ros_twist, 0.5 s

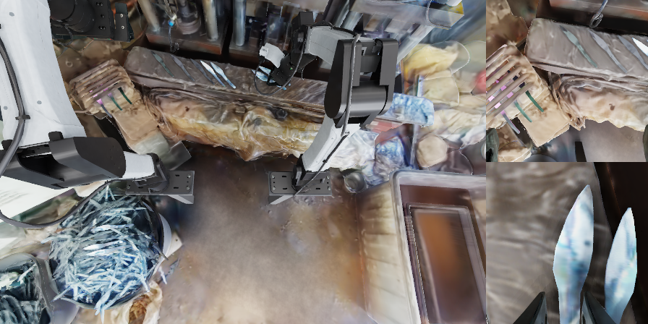R 361 -136 575, 17 40 -90, 91 -41 -1, 26. L 273 278 831, 50 2 -87, 1 -100 -1, 98. Camera -136 -4 1216, 29 -5 -96, 0 -100 5

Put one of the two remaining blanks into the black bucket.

right_twist: {linear: {x: -0.003, y: -0.011, z: 0.042}, angular: {x: 0.01, y: -0.01, z: 0.00}}
right_gripper: {position: 0.000}
left_twist: {linear: {x: 0.000, y: 0.000, z: 0.000}, angular: {x: 0.00, y: 0.00, z: 0.00}}
left_gripper: {position: 0.098}
